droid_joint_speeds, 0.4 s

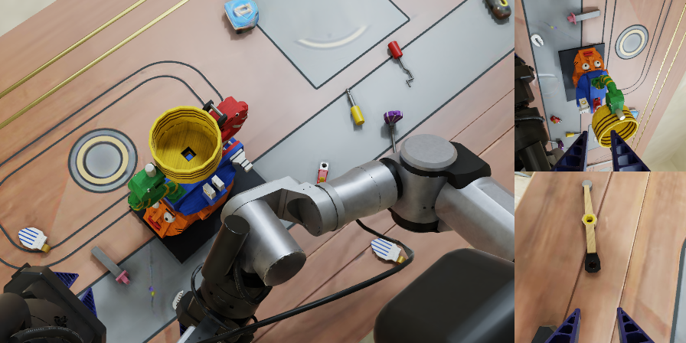R joints -73 -18 52 -92 -79 72 -119, 284 194 58, -18 64 -75, 96 29 2, 31. L joints -111 94 -58 -92 119 93 -41, 397 246 365, 38 -28 -88, 93 11 36, 21. Camera 142 183 1201, 26 -21 -94, -63 -78 0

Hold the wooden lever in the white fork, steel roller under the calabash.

[-0.03, 0.06, 0.07, 0.16, -0.10, -0.09, -0.16, 0.70, 0.00, 0.00, 0.00, 0.00, 0.00, 0.00, 0.00, 0.81]
